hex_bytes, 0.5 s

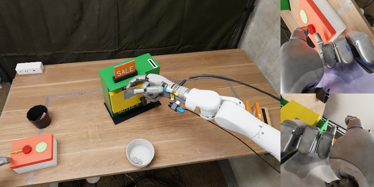R -40 586 498, -93 23 -29, 17 -44 -88, 29, tips -63 -141 230, -60 -179 231, -30 -142 132, -9 -145 129, 10 -152 121. L -478 754 302, 81 41 41, -56 75 35, 17, tips -53 159 213, -52 184 214, -24 157 120, -4 160 116, 15 165 107. Camera 876, 0 77 64, 100 0 0

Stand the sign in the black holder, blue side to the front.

55E63F58185B9B547AC448147DE7F780080080080080080080080080080080080064956976E87F7168FEB777EF7E080C7F681B809800800800800800800800800800
